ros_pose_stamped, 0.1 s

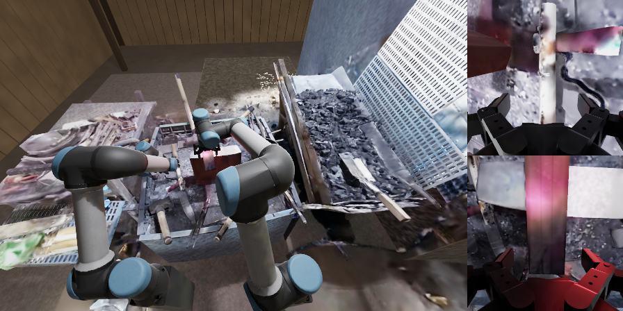R 590 82 316, 0 0 -100, 19 -98 0, 85. L 657 351 106, 12 -34 -93, -32 88 -36, 85. Camera -112 -69 1118, 66 1 -75, -2 -100 -2
right_pose: {position: {x: 0.5900, y: 0.0815, z: 0.3161}, orientation: {x: 0.995, y: 0.096, z: -0.001, w: 0.001}}
right_gripper: {position: 0.0848}
left_pose: {position: {x: 0.6566, y: 0.3506, z: 0.1064}, orientation: {x: -0.171, y: 0.968, z: -0.182, w: 0.032}}
left_gripper: {position: 0.0848}

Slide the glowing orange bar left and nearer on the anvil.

finished: true
